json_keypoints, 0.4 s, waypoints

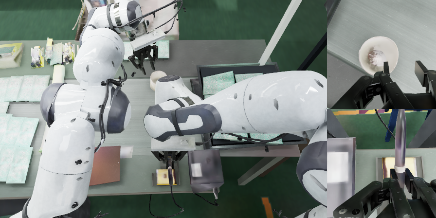R 254 28 97, -51 -1 -86, -2 100 0, 17. L 677 115 124, -36 -23 -90, -53 85 0, 43. Camera 9 53 951, 49 0 -87, -1 -100 0
{"right": {"points": [315.5, 29.2, 200.2, 254.5, 9.1, 97.1, 253.6, 46.1, 97.1]}, "left": {"points": [720.1, 141.8, 232.2, 660.1, 141.5, 123.6, 693.4, 87.6, 123.7]}}

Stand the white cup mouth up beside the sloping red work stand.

{"right": {"points": [324.5, 29.5, 215.4, 264.8, -1.4, 111.8, 263.4, 57.0, 111.6]}, "left": {"points": [705.1, 132.9, 194.5, 648.2, 127.9, 85.8, 675.5, 83.5, 86.0]}}
